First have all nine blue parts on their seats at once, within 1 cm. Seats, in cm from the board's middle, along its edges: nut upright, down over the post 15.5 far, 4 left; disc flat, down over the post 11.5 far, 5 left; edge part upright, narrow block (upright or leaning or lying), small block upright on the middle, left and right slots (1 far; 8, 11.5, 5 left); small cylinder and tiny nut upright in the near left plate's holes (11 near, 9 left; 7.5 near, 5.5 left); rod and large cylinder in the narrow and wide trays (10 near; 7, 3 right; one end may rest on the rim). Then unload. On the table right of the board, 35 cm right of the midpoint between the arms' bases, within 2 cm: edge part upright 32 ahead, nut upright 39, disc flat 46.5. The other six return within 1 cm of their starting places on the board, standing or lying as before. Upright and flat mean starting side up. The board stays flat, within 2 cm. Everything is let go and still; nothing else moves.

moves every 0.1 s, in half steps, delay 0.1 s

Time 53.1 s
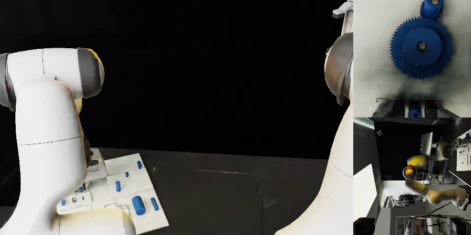C533 R591565442408510461509599504078e589554367 L415716465499600500593500536021e437574402

L502492498
L502492498
L502492498
L502492498
L502494496
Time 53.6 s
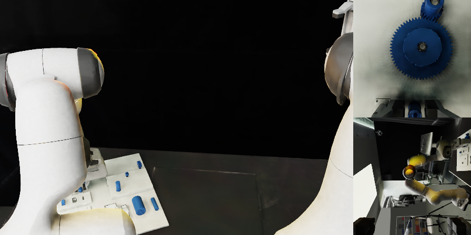C533 R591565442408510461509599504078e589554367 L415716465500600500593500536021e436573402

L502496496
L502498494
L501500492
L501500492
